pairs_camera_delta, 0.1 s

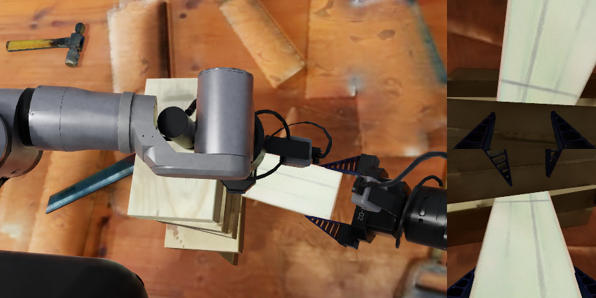R 163 75 785, -81 -14 57, 31 -93 21, 89. L 36 22 790, 18 17 97, -9 98 -16, 56. Camera 891, -22 -28 -94

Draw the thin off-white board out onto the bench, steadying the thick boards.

R: position x=+23 y=+0 z=+0 rotation rx=+0.0 ry=+1.6 rz=+0.1 grip=-41 | L: position x=-4 y=-1 z=+1 rotation rx=+0.1 ry=-0.6 rz=+0.1 grip=-1
